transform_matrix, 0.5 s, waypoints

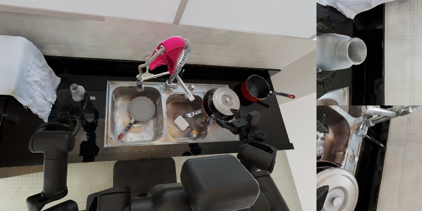R 382 -338 206, 79 21 -58, 26 -96 1, 95. L 501 438 135, 81 2 -59, 2 -100 0, 63. Camera 149 202 1004, 30 -21 -93, -6 -98 20
right matrix: 0.560 0.264 0.785 0.382 0.162 -0.965 0.208 -0.338 0.812 0.011 -0.583 0.206; gripper: 0.095
left matrix: 0.589 0.024 0.808 0.501 0.013 -1.000 0.020 0.438 0.808 -0.001 -0.589 0.135; gripper: 0.063

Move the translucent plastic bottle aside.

left matrix: 0.580 -0.137 0.803 0.552 -0.086 -0.991 -0.107 0.421 0.810 -0.007 -0.586 0.122; gripper: 0.048
